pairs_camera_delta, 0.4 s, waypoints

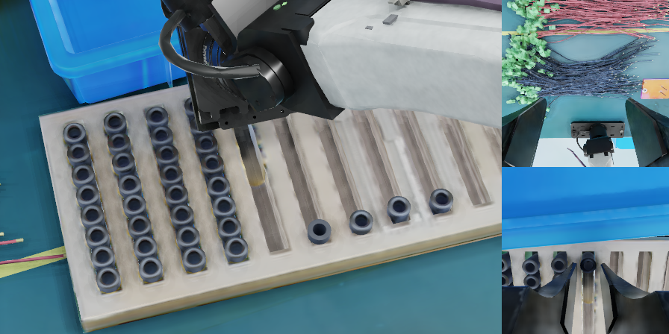R -12 -56 923, -15 -13 98, 97 -21 12, 25. L -418 59 541, -16 1 99, 95 -27 15, 87. Camera 821, 1 -49 -87

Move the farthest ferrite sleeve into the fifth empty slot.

R: position x=+1 y=-1 z=-1 rotation rx=+0.5 ry=-0.2 rz=+0.2 grip=-1 | L: position x=+0 y=+0 z=+0
